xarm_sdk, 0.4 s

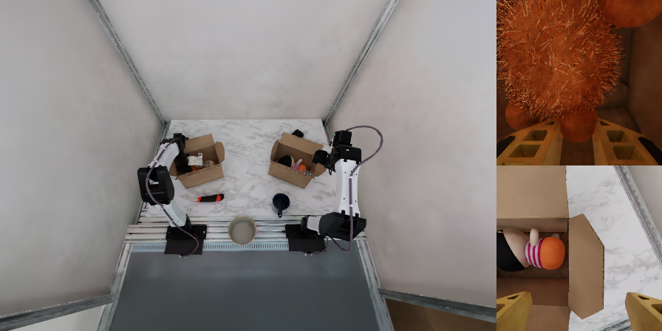R 270 -376 243, 38 -12 -92, -42 -91 -5, 74. L 321 326 84, -1 -2 -100, -98 -21 1, 21. Camera -157 1 984, 49 -1 -87, -1 -100 1
right.set_servo_cartesian([270.1, -376.2, 242.9, -176.8, -23.2, -26.2])
right.set_gripper_position(680)
left.set_servo_cartesian([320.7, 325.8, 83.8, 179.2, -0.8, -77.7])
left.set_gripper_position(193)

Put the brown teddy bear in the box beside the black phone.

right.set_servo_cartesian([270.1, -376.2, 242.9, -176.8, -23.3, -26.2])
right.set_gripper_position(681)
left.set_servo_cartesian([309.8, 321.5, 84.9, 178.7, -0.5, -77.3])
left.set_gripper_position(0)
